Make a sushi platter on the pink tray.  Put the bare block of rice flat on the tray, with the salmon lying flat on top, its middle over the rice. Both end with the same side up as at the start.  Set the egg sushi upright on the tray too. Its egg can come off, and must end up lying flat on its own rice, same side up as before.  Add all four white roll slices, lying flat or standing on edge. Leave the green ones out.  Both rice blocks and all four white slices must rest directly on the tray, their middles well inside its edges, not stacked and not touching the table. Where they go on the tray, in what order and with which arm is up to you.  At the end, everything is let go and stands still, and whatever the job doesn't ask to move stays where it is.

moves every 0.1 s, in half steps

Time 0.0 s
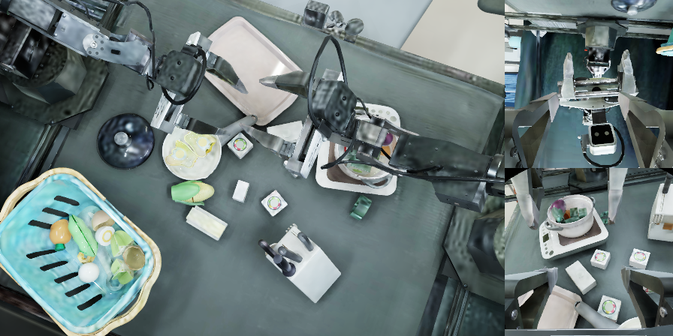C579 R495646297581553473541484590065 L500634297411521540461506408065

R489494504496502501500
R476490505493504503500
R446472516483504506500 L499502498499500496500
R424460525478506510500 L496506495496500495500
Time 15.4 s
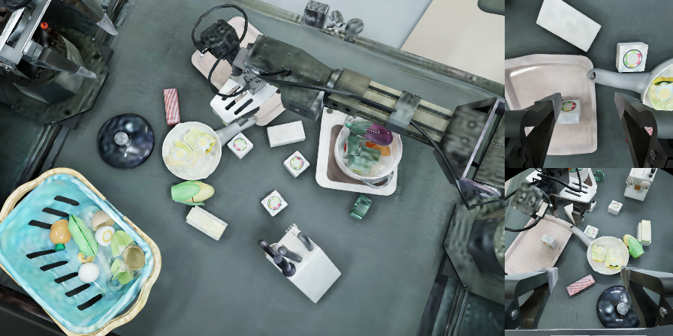C579 R448626313567570474536500593065 L500670305493599508425500434057

L536488330488506490500
L535492345488504492500
L533494361488504492500
L525508403492504495500
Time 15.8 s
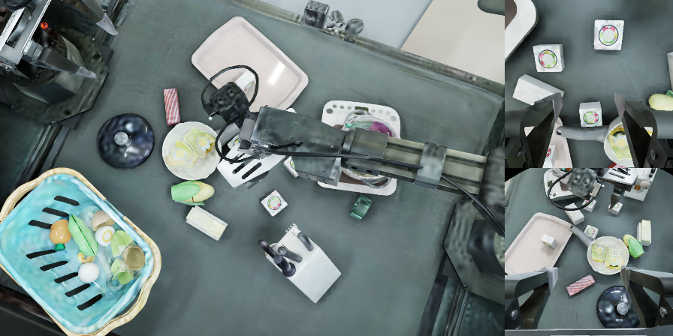C579 R448626313567570474536500593065 L505670279498600502422500437057

L520520435496502495500
L514530469
L506530489
L505518496
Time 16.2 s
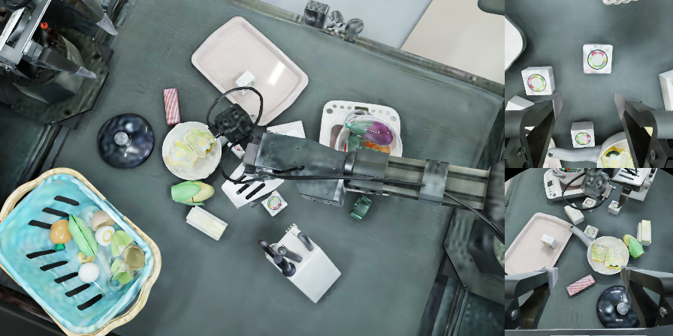C579 R448626313567570474536500593065 L507674273499600501422500438057

L506512498
L506508498
L504508499
L506508498
L506508498
L506508498
L506508498
L506508498
L504506499
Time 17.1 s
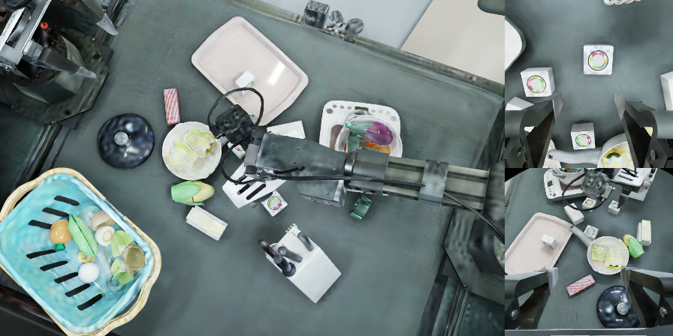C579 R448626313567570474536500593065 L507675273499600501422500438057

L502504499
L502504499
L502504499
L502504499
L502504499
L502504499
L502504499
L502504499
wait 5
L501500491
L502498482
L505502468
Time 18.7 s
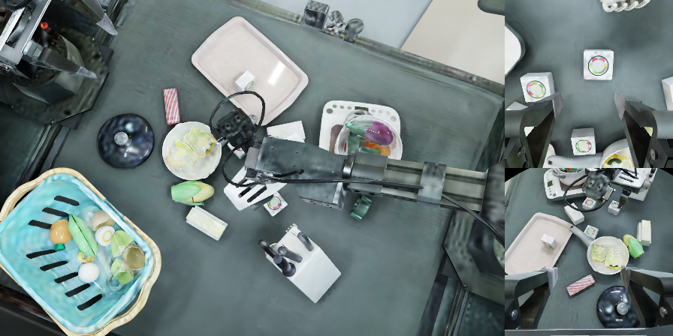C579 R448626313567570474536500593065 L508676272501600500422501438057

L506500459
L502508465
L499518475
L498526490
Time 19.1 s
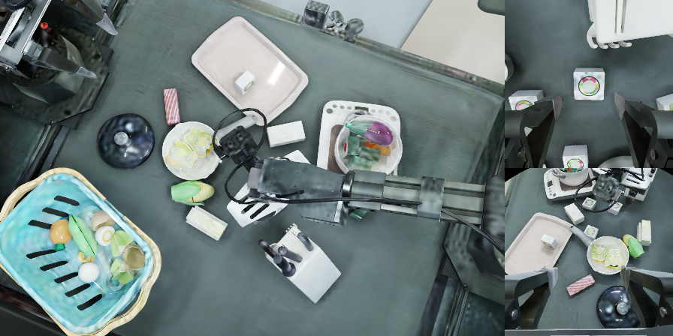C579 R448626313567570474536500593065 L509680266501600500422501438057

L499534496
L500534500
L499530498
L497520499
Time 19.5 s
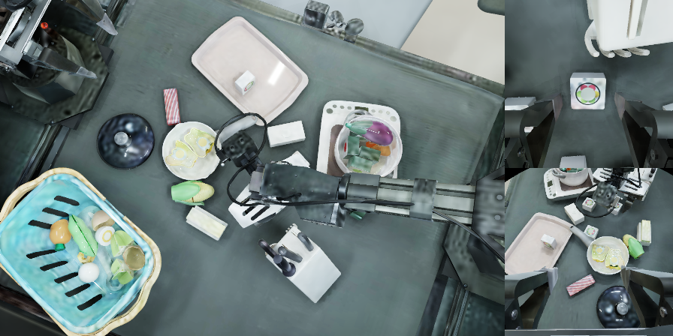C579 R448626313567570474536500593065 L509685266500600500422500438057

L497512499
L499504498
hold
hold
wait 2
